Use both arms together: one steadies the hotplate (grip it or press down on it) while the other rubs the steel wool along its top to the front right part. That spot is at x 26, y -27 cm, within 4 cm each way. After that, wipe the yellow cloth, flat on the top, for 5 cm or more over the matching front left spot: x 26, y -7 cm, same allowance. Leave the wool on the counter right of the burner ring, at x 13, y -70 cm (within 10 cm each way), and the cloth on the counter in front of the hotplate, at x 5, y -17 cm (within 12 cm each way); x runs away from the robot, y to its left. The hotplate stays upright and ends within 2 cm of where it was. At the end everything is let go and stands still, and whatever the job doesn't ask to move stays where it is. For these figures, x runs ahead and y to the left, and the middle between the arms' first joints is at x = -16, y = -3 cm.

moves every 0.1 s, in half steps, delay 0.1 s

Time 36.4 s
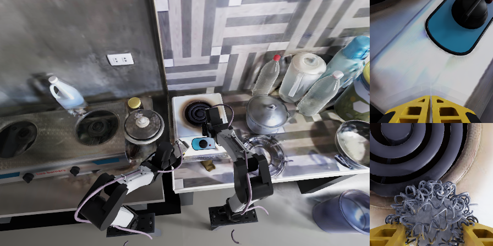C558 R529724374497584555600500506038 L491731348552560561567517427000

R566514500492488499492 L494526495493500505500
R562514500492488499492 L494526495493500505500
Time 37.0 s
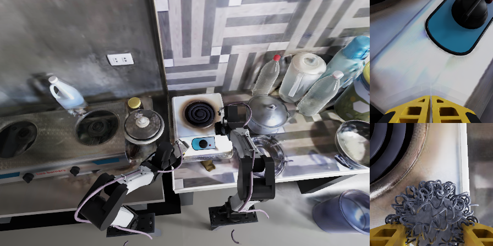C558 R544724375496585553600500508038 L491731348552560561567517427000

R507484493494494499490 L494526495493500505500
R513458485496496500490 L494526495493500505500
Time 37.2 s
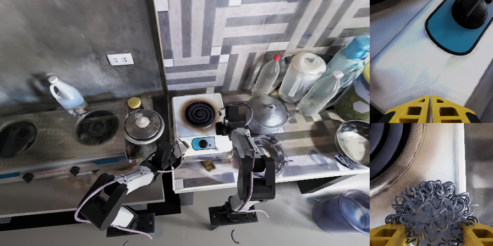C558 R544724374496585552600500509038 L491731348552560561567517427000

R532442479502500500490 L494526495493500505500
R544434480510502501490 L494526495493500505500
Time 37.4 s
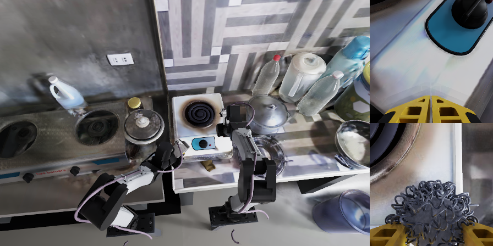C558 R546722371496587549600500508038 L491731348552560561567517427000

R539444488510502501490 L494526495493500505500
R544468480508502503490 L495512489493500505500
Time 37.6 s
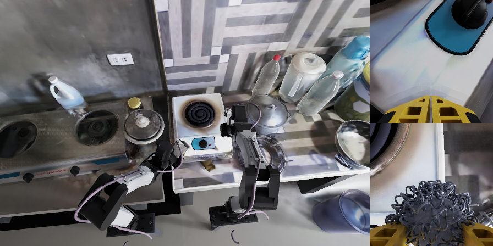C558 R550716368498585552600499505038 L491731348552560561567517427000

R553490471508504503490 L495498484493500505500
R564504460506506503490 L496484478493500505500
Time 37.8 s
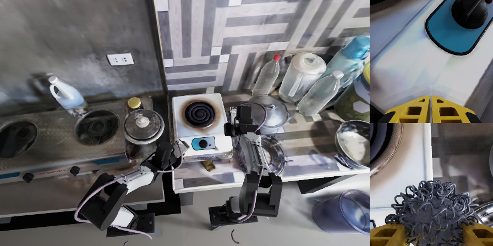C558 R555713367500583555600499503038 L491731348552560561566517427000

R541510470 L498480482
R539510473504500502490 L505462488500496498500
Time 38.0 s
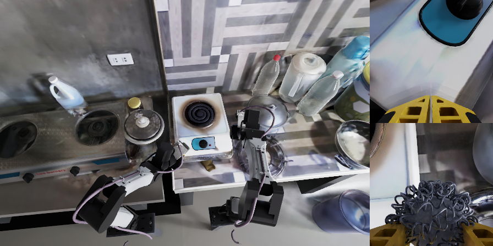C558 R561712363502582557600498498038 L490732345550564558566516426000

R547512470504502502490 L509446489502492496500
R562512461506506503490 L515428487505490494500
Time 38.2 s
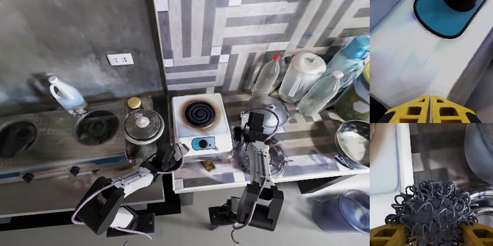C558 R563712361503581558600498497038 L490733343549566557566515426000

R540510476 L516424501509490491500
R542512480504500504490 L523422512511484487540
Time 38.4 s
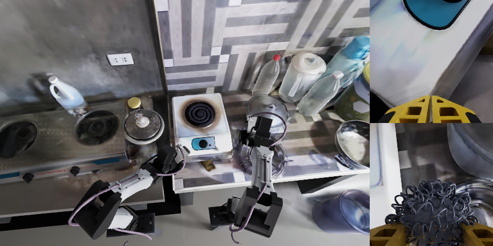C558 R571712356507579560600498491038 L490732339546570555567514427000

R550516478504500504490 L525432508509478489540
R567518474504504504490 L528436503505474488540
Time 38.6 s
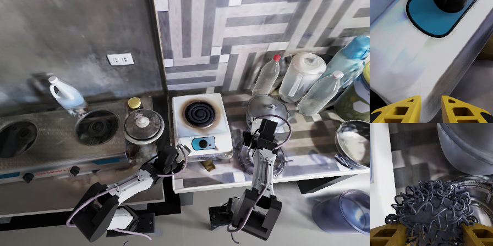C558 R575712354508578561599498489038 L492730339545569556569514429028

R542514484 L521436510507476489540
R543516490504498504490 L521438516507472487540
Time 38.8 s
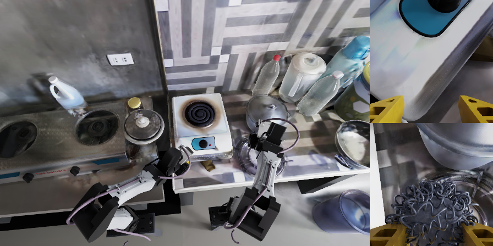C558 R581713352511578562599498484038 L494730337542571557572513431059

R555520493504502504490 L523442512507470487526
R571526488504506504490 L527448509505468488511
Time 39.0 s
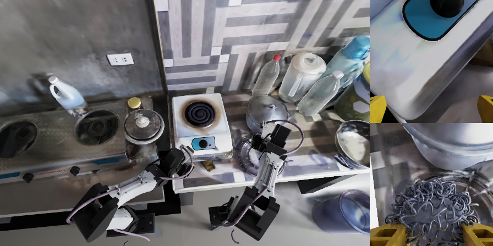C558 R585712351513576564598498482038 L495729336539571559576512436087

R547530494499500506490 L521454512505474488500
R548534500497500508490 L521460514503470490500
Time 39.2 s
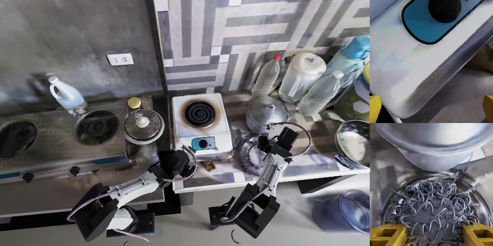C558 R592712349517575564597498478038 L497728335536571561579511440093

R558534505497502508490 L523466510501468490500
R578532505499506508490 L530466507501466488500
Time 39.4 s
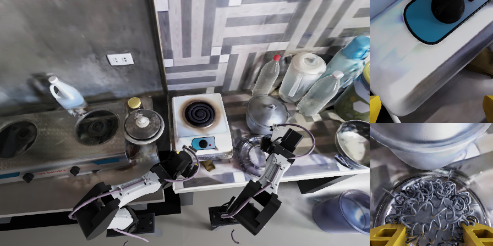C558 R596715348517575564597498476038 L498728335532572562583511445093

R559516511 L523464512503472488500
R564504520504502500490 L521462512503470488500
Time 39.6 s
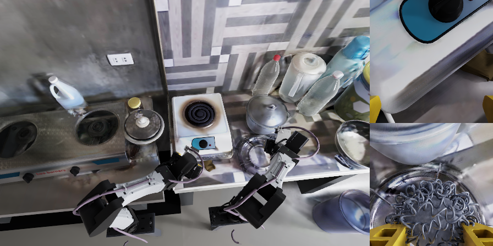C558 R601718347518577561596500472038 L499728334528573562586510450093

R572506525504504500490 L525464510503468488500
R590514522504508502490 L532466507501466488500
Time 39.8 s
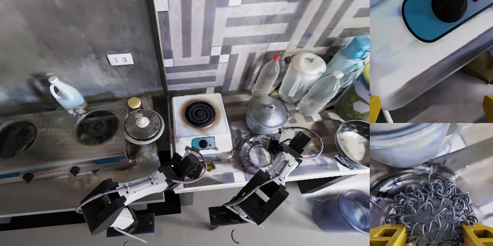C558 R606718347520576562595500470038 L500729333524574563589509455093

R567516516502506502490 L525464510503472488500
R567516518502504502490 L525464510503470486500
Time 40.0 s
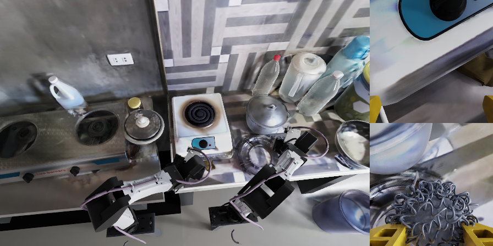C558 R612720348522576561594500466038 L502729332519575563592509461093

R574514521504506502490 L527464509503468488500
R595518521504510502490 L534468503501466488500
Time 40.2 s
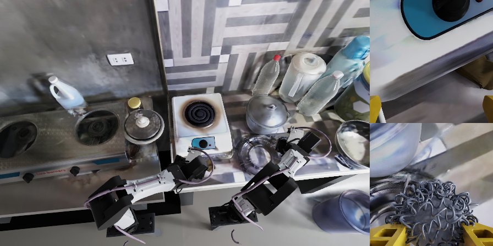C558 R617721348524576560593500464038 L503729332515576563594508467093

R569518516502506502490 L527466509505472486500
R569520516502506502490 L527464509505470484500
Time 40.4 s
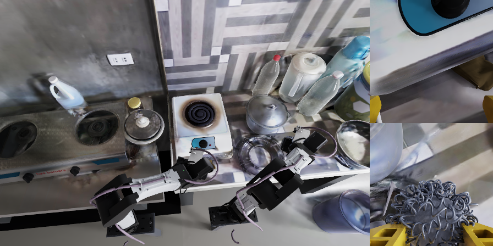C558 R623722349526576560592499461038 L505730331511577563596508473093

R579520519502508502490 L528466507503468488500
R597524517502512502490 L536470503501466486500
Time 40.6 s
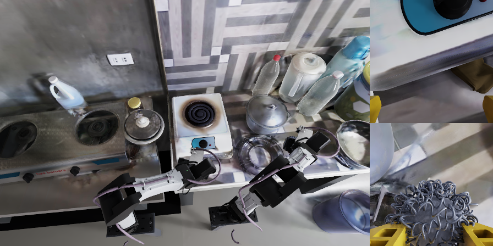C558 R628722349527576559591499459038 L506730330507578562598508480093

R573524513502510504490 L532470507505474486500
R567536512502510504490 L530468507505472484500
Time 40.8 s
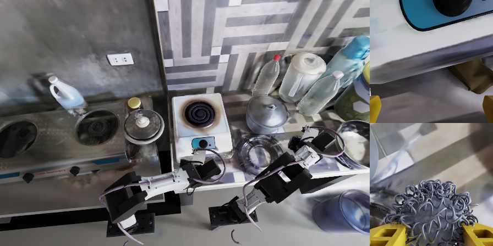C558 R634724350529575559590499456038 L508730329503579561599507486093

R573546517502510504490 L530470503503470488500
R583560518500512504490 L538472501501466488500
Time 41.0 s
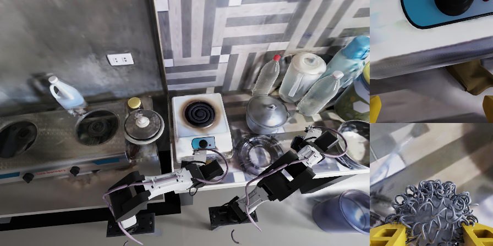C558 R639725351531575559589499454038 L509730329499580561599507492093

R569582514499512506490 L540476502501464486500
R553592517500508504490 L540476502501462484500
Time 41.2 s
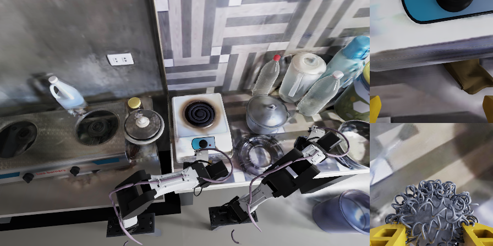C558 R644729352533575558588499452038 L511730327494581559600508500093

R539594516497506506490 L538476501501464484500
R529590513497504508490 L544482500501462484500
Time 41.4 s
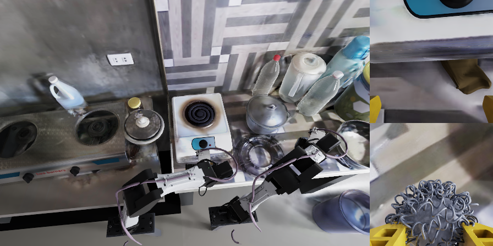C558 R647733353534574558587499450038 L513731327490582557599508506093

R523582512499502506490 L546490498499458484500
R519556512 L550500499499456484500
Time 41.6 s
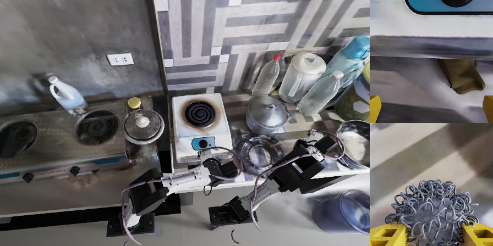C558 R649741354534575557586499449038 L516731326484582554598507517093

R511538507 L550508499498456482500
R507528507 L548514502498462482500
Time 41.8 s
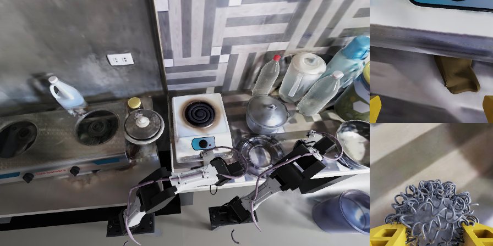C558 R650743354534575557586499449038 L519733326479583551596507528093

R509526507 L542514504497468484500
R510528505 L534510503497474486500
